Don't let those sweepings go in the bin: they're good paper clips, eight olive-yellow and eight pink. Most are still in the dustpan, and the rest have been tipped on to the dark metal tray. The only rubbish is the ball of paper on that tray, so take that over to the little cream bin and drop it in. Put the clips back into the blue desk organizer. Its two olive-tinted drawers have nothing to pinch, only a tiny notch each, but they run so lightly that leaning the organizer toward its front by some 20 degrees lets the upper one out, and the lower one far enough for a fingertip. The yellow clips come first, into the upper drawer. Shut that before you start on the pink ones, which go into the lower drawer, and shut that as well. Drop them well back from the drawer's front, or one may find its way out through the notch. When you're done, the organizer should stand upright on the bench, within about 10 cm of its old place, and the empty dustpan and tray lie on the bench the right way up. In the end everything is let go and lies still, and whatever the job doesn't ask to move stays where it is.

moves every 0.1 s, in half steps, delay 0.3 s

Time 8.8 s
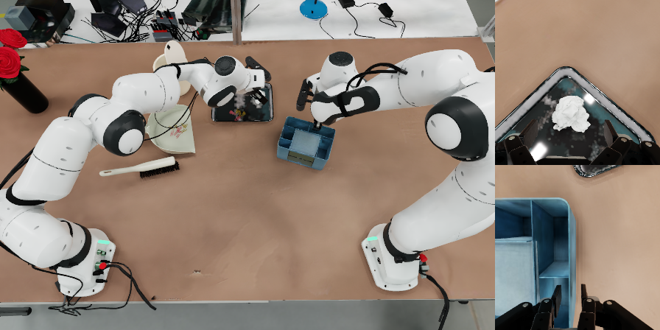C565 R567768410499600499530501595030e610626331 L510779455530589534569504427089e408681357

R504500499500504497474 L509504511502504499460
R504500499500502497484 L505500509502504499460
R504500499500502500494 L504498505502504499460
L501500502500504500460
L502502499500504500460
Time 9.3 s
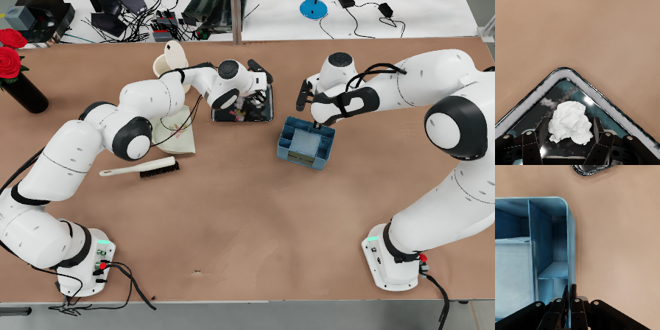C565 R567769410500600500531500595004e610626331 L512784457531589534569504428059e410689358

L502502499499502498460
L502502499499500498460
hold
hold
hold
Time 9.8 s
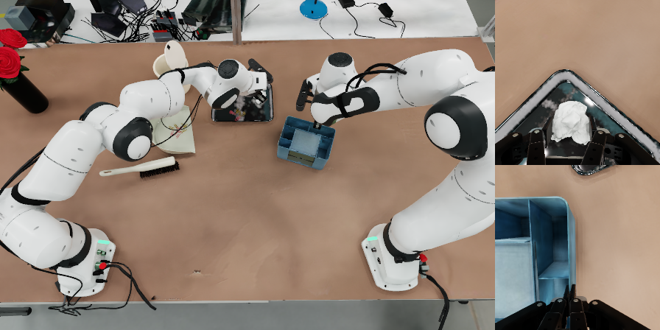C565 R567769410500600500532500595003e610626331 L512784458531588535568505427051e410690358

hold
R498478491506502498496 L491478489
R496454485512504495496 L481456480
R492436478519510492496 L462432469
R488420473524514491496 L443412459
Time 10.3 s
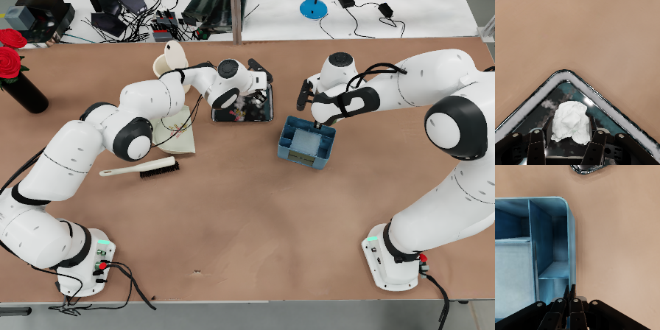C565 R568769410500600500532500595003e610626330 L513784458531588534568504427051e410689358

R485414463527524488496 L419412455501506502490
R483416457530532486496 L402420451504512502490
R482420450530538483496 L390436446505518503490
R482422447530540483496 L383448441505522503490
R479426447530542483496 L384456438505522503490
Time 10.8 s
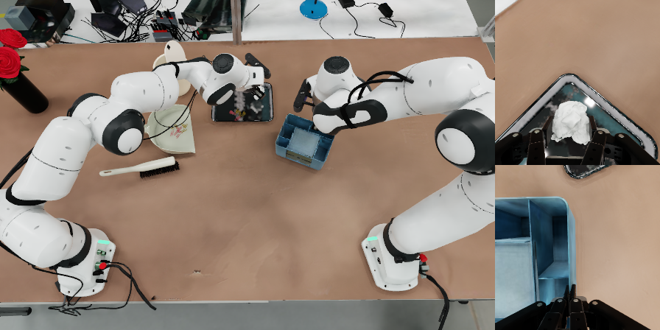C565 R566761406506599510541489590003e611623322 L509774457533588535567505426051e406678358

R478430451530542483496 L384458438508524504490
R478440458523546484496 L385458437508524504490
R478448467517550486496 L388456437508524504490
R477456478513552487496 L390456436510524502490
R470458486511552488496 L391454437511524504490
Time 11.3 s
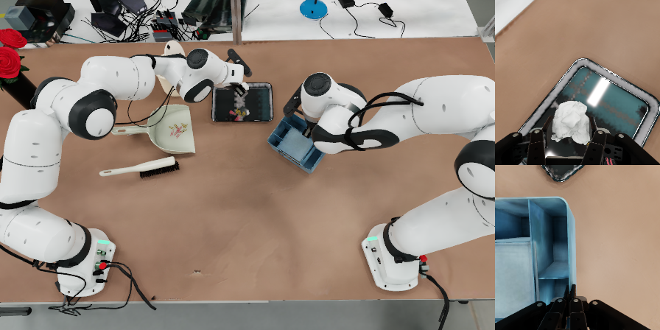C565 R562752396521595522561470573003e613620310 L492766454536587535558509419051e394661358

R463462489510552490496 L392456439511524504490
R456470487505552491496 L394456437511522504490
R450474484504552492496 L395456439511522504490
R448478481501552492496 L395456439511524504490
R449480482499546493496 L396458440513524503490
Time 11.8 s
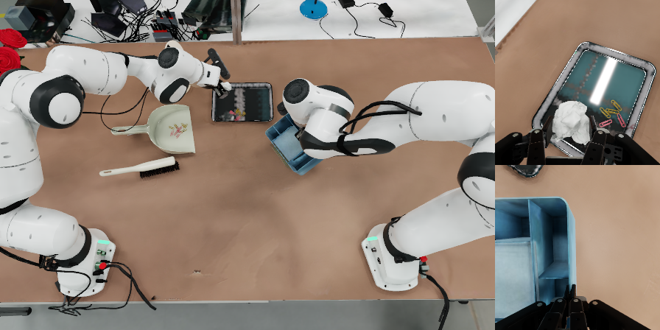C565 R560747389535592520579460547003e611620308 L475761450540585534547513413051e379650356

R453482484501538494496 L398458442513524503490
R461484491499524496496 L396460443514524504490
R469484494497514497496 L399462444514524504490
R473484496497508500496 L400464448515524506490
R476482496497506500496 L401466452515526506490
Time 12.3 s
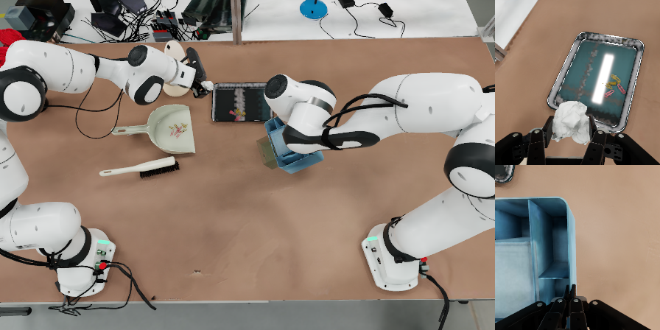C565 R556745386543589512587455521003e607621313 L457754446544583533535518408051e362643353

R478482495 L403470458515528506490
R478482495 L404474463514528507490
R482484497 L408480470509522505490
R487490500 L412484479505516503490
R503512503496500508496 L420486491503510503490
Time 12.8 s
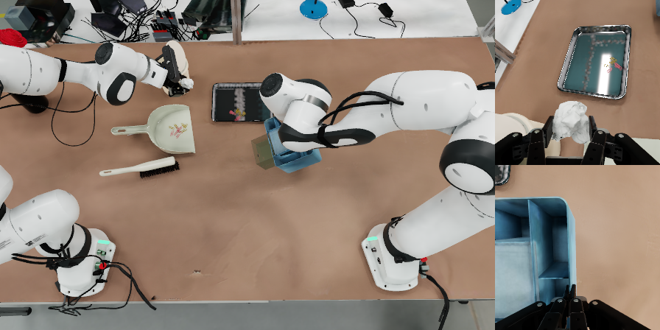C565 R554745386545589510587454517003e605622315 L439747444548581533521526406051e343640347

R517530504496500517496 L426488502503508503490
R533552509493498529496 L435492515501506504490
R549568512492496540496 L439494527500506503490
R562572509492496543496 L449496545500506503490
R568568506494496544496 L455498558
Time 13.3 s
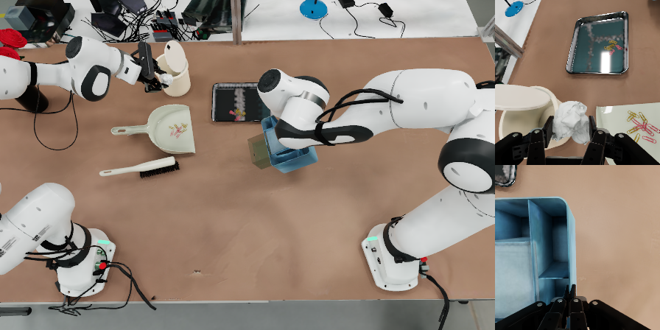C565 R551745385541591507589458517003e605622316 L420744446550580533516529406051e327642342

R558552501499494537496 L474502566
R547540497501494530496 L488508570
R537530495503494526496 L506518570
R530526496504494523496 L522524570
R529526497504494520496 L533524568502504506490
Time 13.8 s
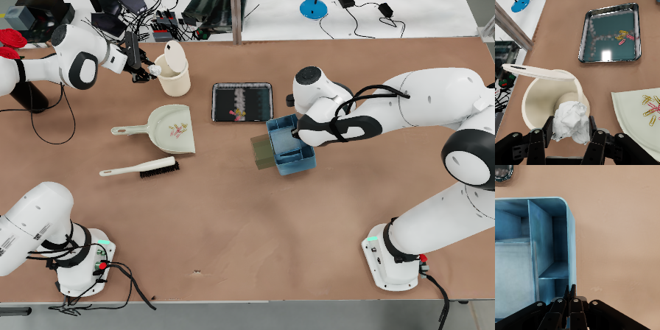C565 R558759388518598499597482518003e609621316 L409742457550580532515529405051e321648343

R528522500504494517496 L535522562502502506490
R527518501504496515496 L529518551501502507490
R523514502506496511496 L522516542501502507490
R520510502506496508496 L517514536502502509490
R517508502506496508496 L511512529502502509490
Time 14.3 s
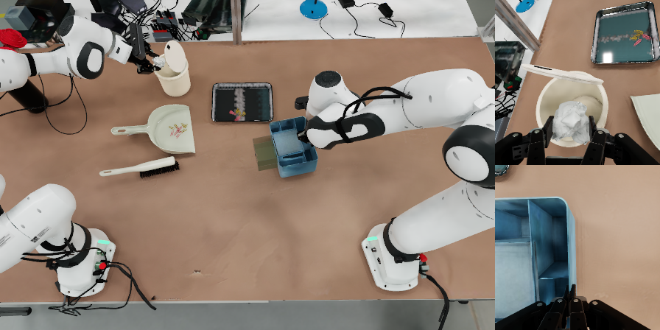C565 R561765387507600498598494518003e611621317 L412745469552579532515528405051e323656352

R517508502505496506496 L510510525502502509490
R517508502505496506496 L509508521502502509490
R518506503505496506496 L508508516502502509490
R518508503505496506496 L505506509502502509490
R518512503505496506496 L502504506502502509490
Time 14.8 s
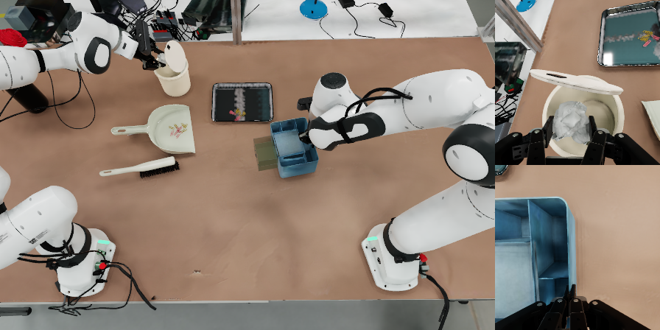C565 R562766387504600498598497518003e611621317 L415747475552580531515528405051e327660357

R519514505505496506496 L500504503502502509490
R519516505505496506496 L498504501502502509490
R520514502505496506496 L500504500502502509490
R518512500504496505496 L499504498502502509490
R520510499505496503496 L502502499502500506490
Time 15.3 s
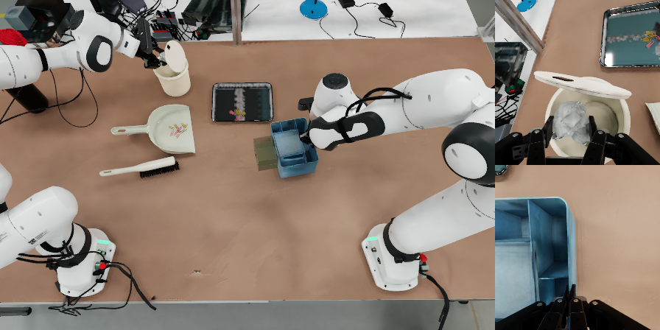C565 R562767388502600498598498518003e611621318 L416747477552580531515528405050e328661358

R520510499504496502496
R520508499504496502496
R520508499504496502496 L494496499
R517508499 L494496499
R515504496 L496496498
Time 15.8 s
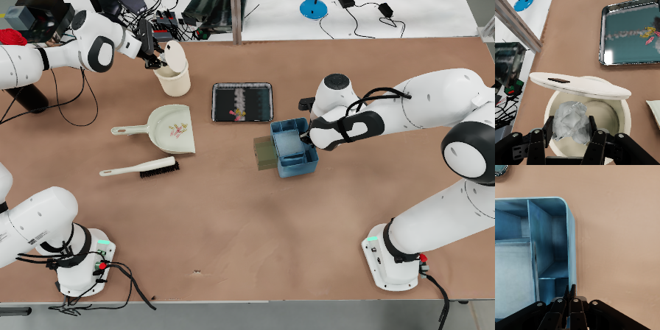C565 R562768388501600498598499518003e611621318 L417748477551580531512529405050e328661359

R510500497 L497496497
R507500496 L499498496
R507500496 L501500494
R505500496 L501502494
R503500497 L501504494
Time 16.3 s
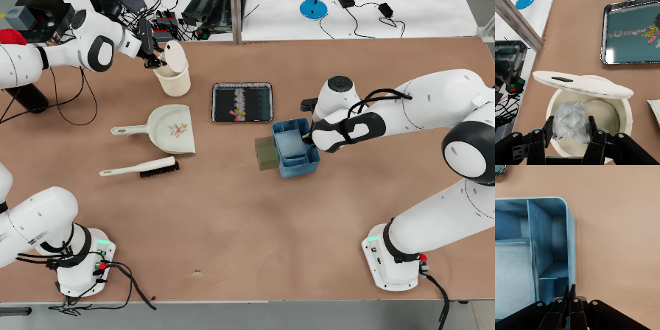C565 R563769388500600500598500520003e611621318 L416748477549581532514529405050e329661358

L502502496
hold
hold
hold
hold
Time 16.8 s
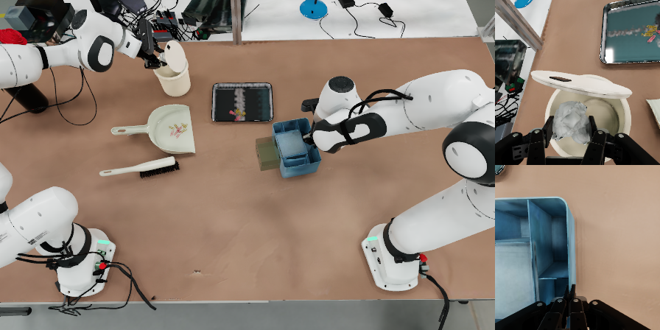C565 R564769388500600500598500520003e611621318 L416748477549581532513529405050e329660358

hold
hold
hold
R500500497500500500520 L499500498500500500523
R500500497500500500520 L499500498500500500523
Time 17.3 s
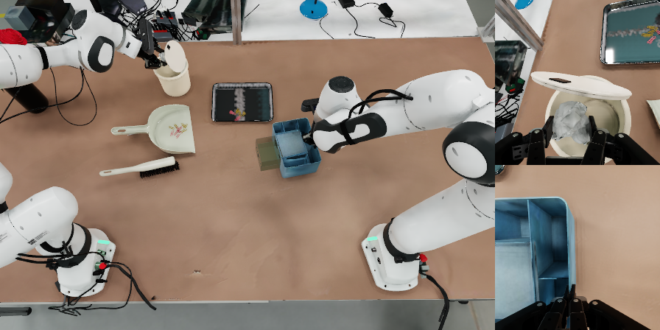C565 R564769388500600500598500520003e611621318 L416748477549581532514529405050e329660358

R499498498500500500518 L499500498500500500523
R497496503501500502509 L499498498500500500516
R494494505 L499498498500500500507
R494494505
R495474504 L489492480
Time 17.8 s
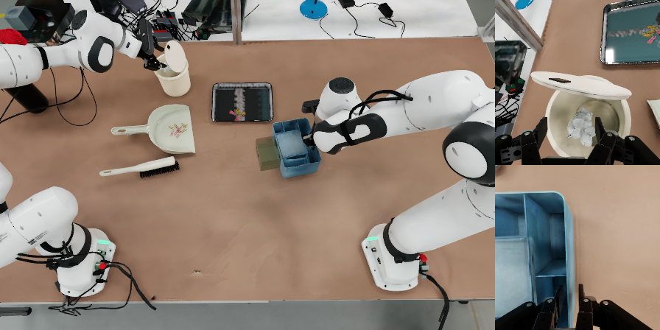C565 R565769387501600499598500520023e611621317 L416748477549581532514529405070e329660358

R495454504 L478488461
R496436501 L466480437
R497422497 L461474421
R490422482499500498540 L466474409500502500460
R483426467499500498540 L475476401498502501460
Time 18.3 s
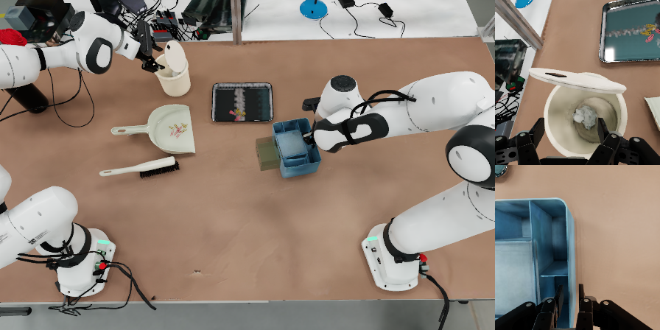C565 R565766388500600500598500520024e612620314 L414748474549581533514530406074e327658356

R471444443497498500540 L496482397497506505460
R463462421497500500540 L513486396496510511464
R462478407497500500540 L532490401496512514474
R464486400499502498532 L543492407497512515484
R467488397500504497522 L548496414497512515495
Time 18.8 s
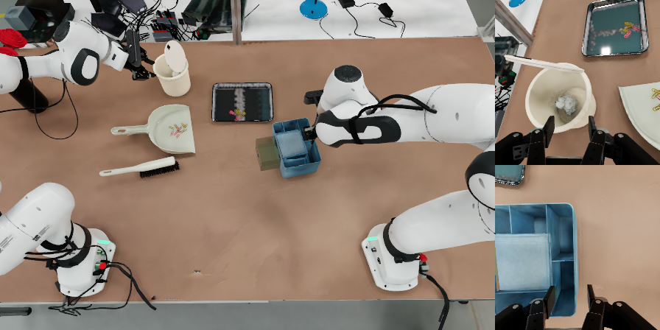C565 R563753384500600500598500520051e616619302 L408746459548582531512529405045e321650346

R468486399500504497513 L550498420498514517500
R470484401 L545506426497514518500
R468484402 L544516430498516520500
R468484402 L535526442495520525500
R468484402 L529534450494524531500
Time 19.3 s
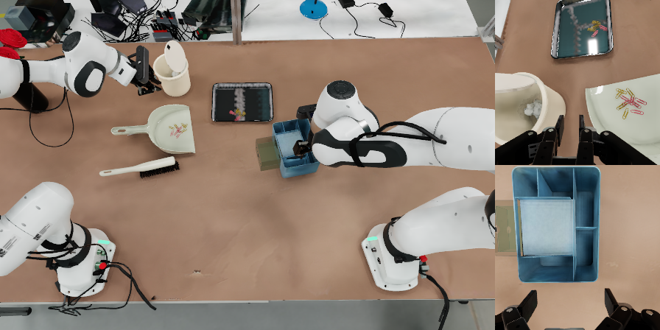C565 R556751368500600499598500522088e619619291 L415749441543587523502525403024e326642340

R468484402 L516548466492530538500
R468484405 L509556477490532542500
R468486405 L504564489492534543500
R468486405 L500568500492536543500
R468486405 L498570504490536542500
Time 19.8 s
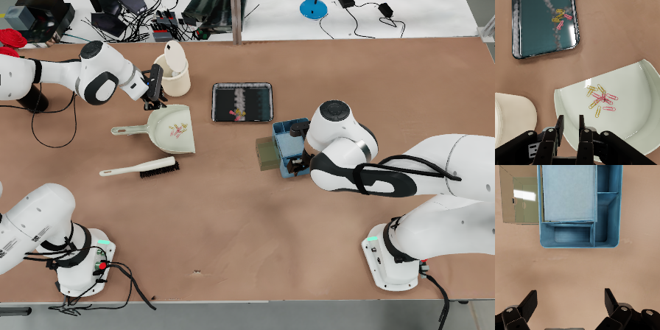C565 R550749351500600499597500522088e624620281 L419758427531594513486518403024e334638341

R470486411 L501566504489534537500
R477488428 L509552508490528526500
R480490438 L514548507493522516500
R484492446 L511544507493518511500
R485494450 L509542505494516508500
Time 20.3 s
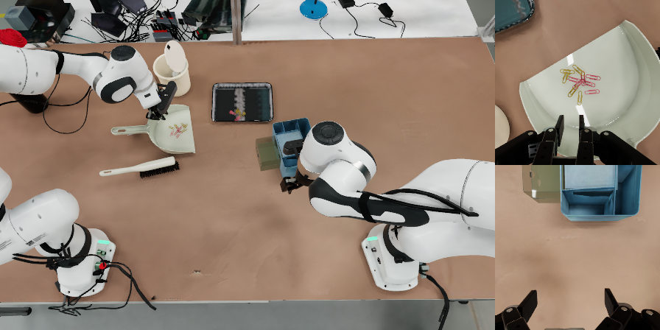C565 R544746335500600500597500522088e630622274 L416771423507600504466506406024e344640347

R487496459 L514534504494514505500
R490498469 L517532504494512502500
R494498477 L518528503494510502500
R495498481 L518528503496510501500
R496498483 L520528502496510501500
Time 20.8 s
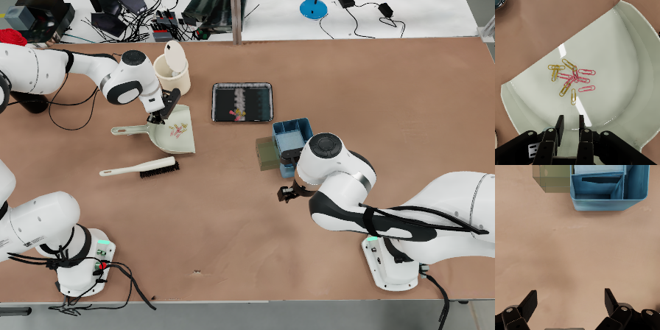C565 R541745328500600500598500522088e632623271 L414777422500600502461502408024e347642351

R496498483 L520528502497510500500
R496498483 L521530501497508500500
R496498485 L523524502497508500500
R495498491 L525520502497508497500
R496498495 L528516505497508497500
